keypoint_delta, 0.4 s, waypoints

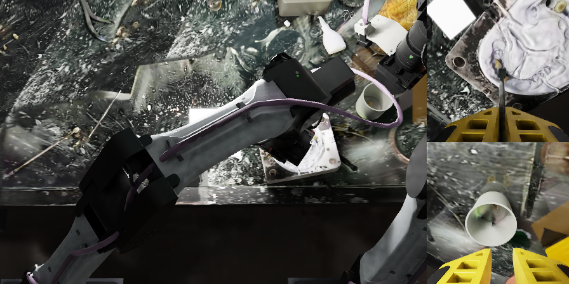R 325 750 370, 0 100 1, 71 0 70, 18. L 113 774 249, 3 100 2, 82 -2 -57, 5. Camera 861, 0 95 32, 100 0 0

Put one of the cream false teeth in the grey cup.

R502477493498500495504501503 L500504501494500499502500494
